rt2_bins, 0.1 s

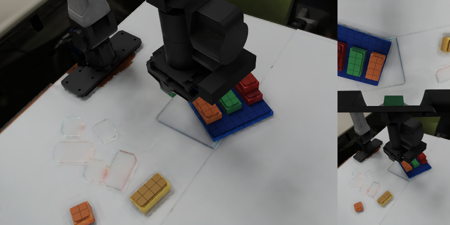R 229 -24 103, -1 1 -100, -15 -99 0, 28. Camera 557 -349 605, -45 42 -79, 78 61 -12

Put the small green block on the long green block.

0 136 137 127 128 128 121 180
